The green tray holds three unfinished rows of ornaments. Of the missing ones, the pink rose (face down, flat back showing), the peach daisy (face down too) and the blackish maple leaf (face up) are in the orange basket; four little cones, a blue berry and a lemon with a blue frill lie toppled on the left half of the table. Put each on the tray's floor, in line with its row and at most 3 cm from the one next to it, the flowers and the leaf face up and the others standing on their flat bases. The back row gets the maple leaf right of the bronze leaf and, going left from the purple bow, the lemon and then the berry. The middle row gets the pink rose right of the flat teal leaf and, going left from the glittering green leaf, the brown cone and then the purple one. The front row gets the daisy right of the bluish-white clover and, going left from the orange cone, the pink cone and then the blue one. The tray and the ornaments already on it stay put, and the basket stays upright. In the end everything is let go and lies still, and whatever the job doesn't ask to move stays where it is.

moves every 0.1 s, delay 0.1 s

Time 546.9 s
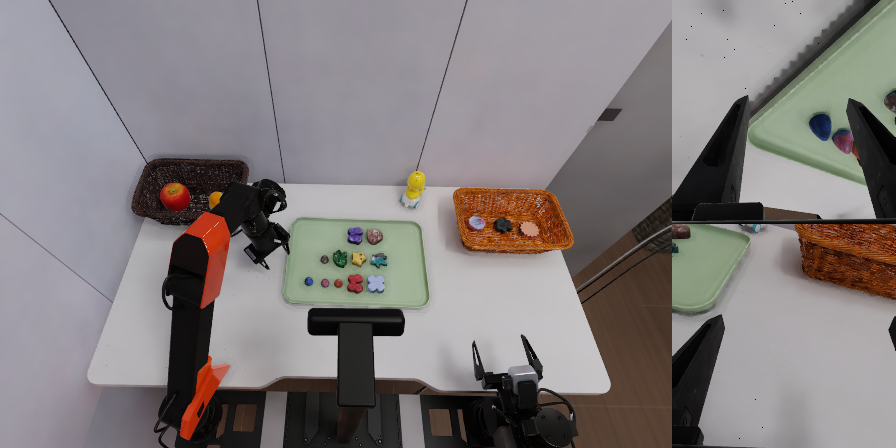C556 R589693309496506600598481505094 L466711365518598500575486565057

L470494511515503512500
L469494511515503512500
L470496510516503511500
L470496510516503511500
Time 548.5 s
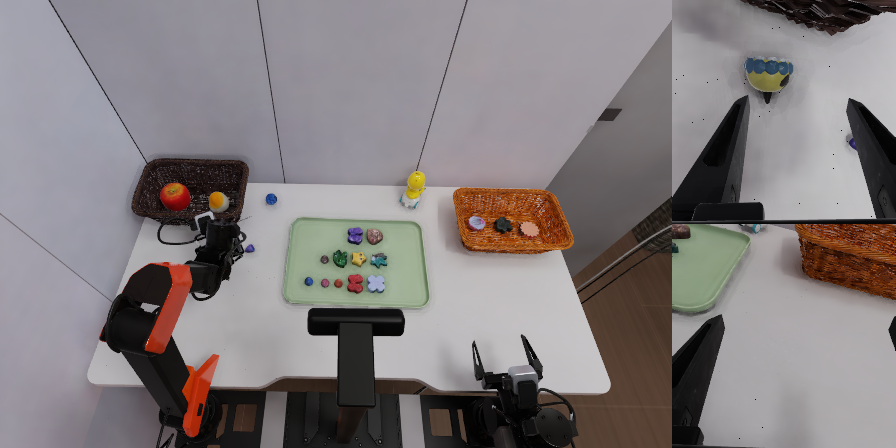C556 R589693309496506600598481505094 L427711379475563573593493537057

L489503501506502506500
L490504500505502506500
L493504499502500503500
L494504501504501503500
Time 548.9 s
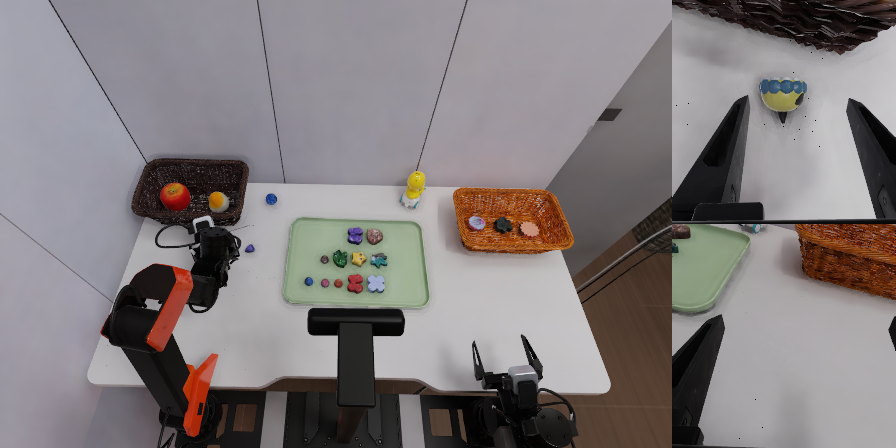C556 R589693309496506600598481505094 L424711380474554580594497533057

L493503504508503505500
L493507501506503505500
L496508499501501503500
L498504499
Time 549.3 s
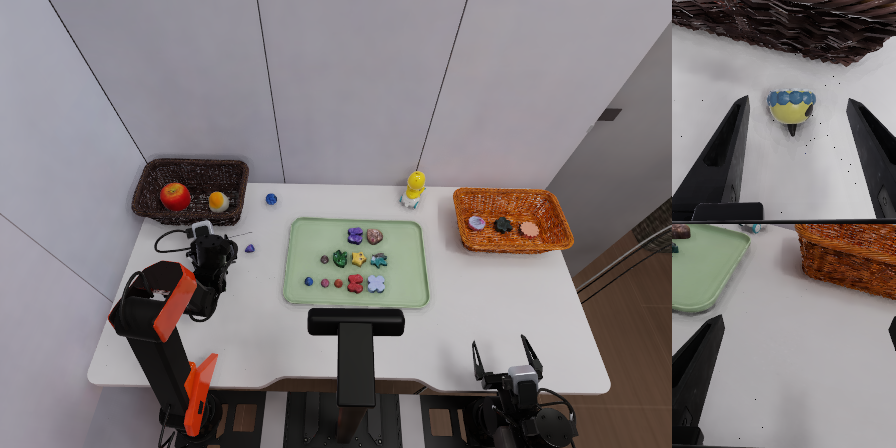C556 R589693309496506600598481505094 L422711381473546585595500530057

hold
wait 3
L497507505
L495513509
L496516508
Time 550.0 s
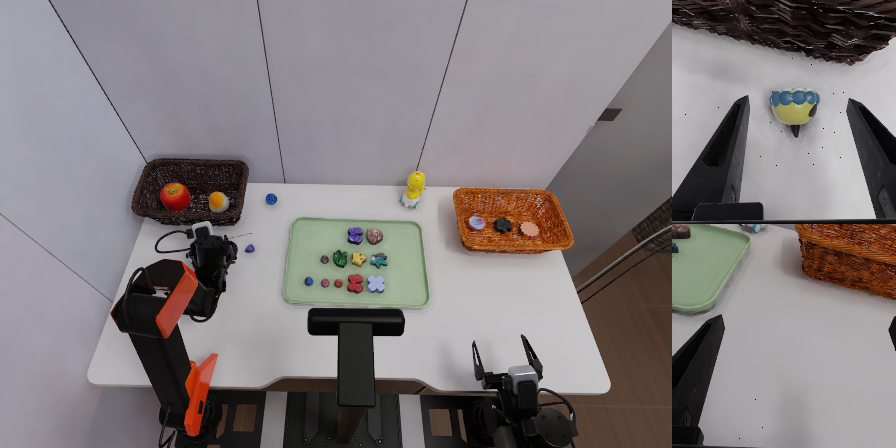C556 R589693309496506600598481505094 L422712382473545585595500530057

L497515506
L498512506
L498510506
L498509505
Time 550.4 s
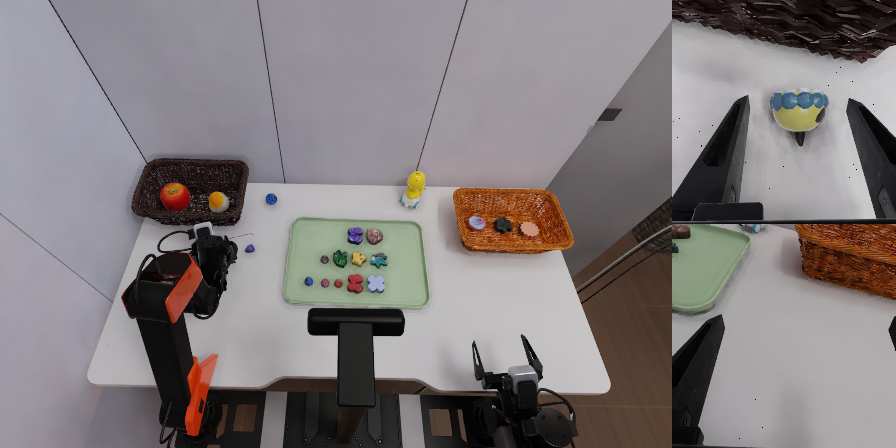C556 R589693309496506600598481505094 L420717384473546585595500530057

L498507505
L498507505
L499507505
L499506504
